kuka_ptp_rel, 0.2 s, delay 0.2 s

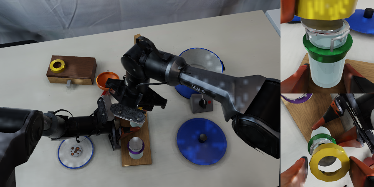R joints 41 118 -95 1 68 -107, 324 -16 119, 6 5 -100, 54 84 8, 49. L joints -10 137 -57 75 -66 -18, 318 -7 25, 5 -94 -34, -100 -5 0, 41. Camera -9 39 743, 50 -11 -86, -21 -98 0

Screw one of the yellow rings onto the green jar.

R: PTP_REL {A1 -0.01, A2 -0.09, A3 0.01, A4 -0.01, A5 0.08, A6 0.01}
R: GRIP(37.8)
L: GRIP(31.8)
